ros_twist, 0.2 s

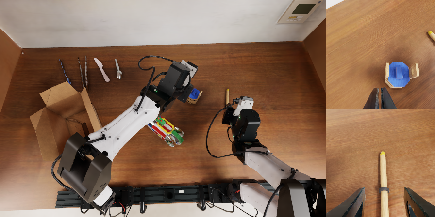R 341 -286 92, 84 -19 -51, -22 -98 -1, 40. L 409 -67 183, 58 -43 -69, -60 -80 0, 4. Camera 67 31 793, 36 -2 -93, -3 -100 0

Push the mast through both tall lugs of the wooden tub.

right_twist: {linear: {x: 0.000, y: -0.002, z: 0.000}, angular: {x: 0.00, y: 0.00, z: -0.02}}
right_gripper: {position: 0.040}
left_twist: {linear: {x: -0.001, y: -0.025, z: -0.031}, angular: {x: -0.01, y: 0.03, z: -0.01}}
left_gripper: {position: 0.004}
